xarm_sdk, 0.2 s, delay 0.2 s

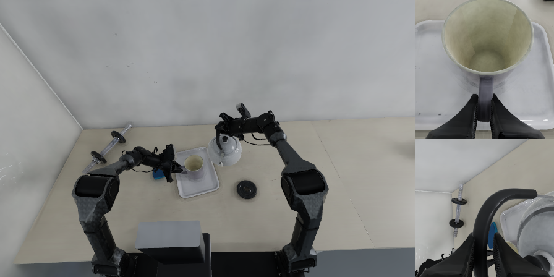R 478 -77 250, 41 74 -54, -9 -55 -83, 20. L 386 117 78, 16 -62 -77, -97 -24 -1, 12. Camera -83 -31 887, 62 1 -78, -2 -100 -3
right.set_servo_cartesian([477.9, -76.5, 250.3, -123.1, -8.9, -23.0])
right.set_gripper_position(167)
left.set_servo_cartesian([385.5, 117.5, 78.4, -179.6, -40.0, -76.7])
left.set_gripper_position(106)

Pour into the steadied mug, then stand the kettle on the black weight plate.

right.set_servo_cartesian([425.9, -114.5, 264.8, -118.9, -10.0, -29.2])
right.set_gripper_position(52)
left.set_servo_cartesian([385.6, 117.4, 78.5, -179.5, -40.0, -76.7])
left.set_gripper_position(83)
